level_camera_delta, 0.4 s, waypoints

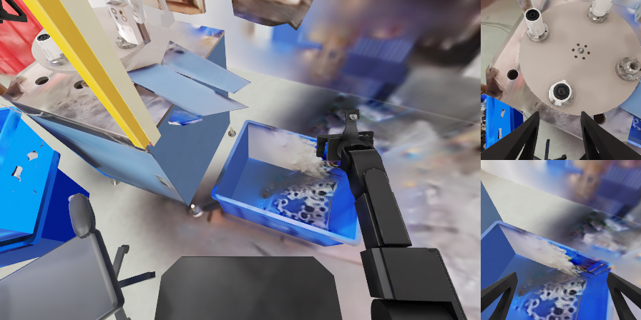R 291 527 384, 7 55 83, 99 -12 0, 99. L -459 222 457, -3 79 61, 100 0 6, 45. Base. Camera 1093, 0 87 50, 100 0 0

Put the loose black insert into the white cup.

L505489474500502499501 B500500501
